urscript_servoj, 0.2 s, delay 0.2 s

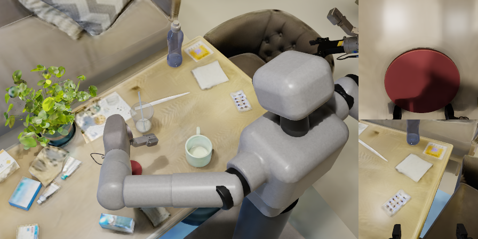R joints -51 30 76 -127 32 45 67, 260 -433 317, 76 31 -57, 39 -92 1, 70. L joints -80 49 112 -81 -9 27 -59, 431 321 15, 1 8 -100, -99 10 -1, 58. Camera -311 648 1521, 44 -36 -83, -64 -77 0
servoj([-0.8926, 0.5267, 1.3271, -2.2247, 0.5565, 0.7785, 1.1743]) # right
rq_move(0) # right
servoj([-1.3980, 0.8625, 1.9540, -1.4113, -0.1484, 0.4670, -1.0302]) # left
rq_move(45) # left

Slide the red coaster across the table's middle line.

servoj([-1.4047, 0.8134, 1.9659, -1.4210, -0.1865, 0.5131, -1.0149]) # left
rq_move(47) # left
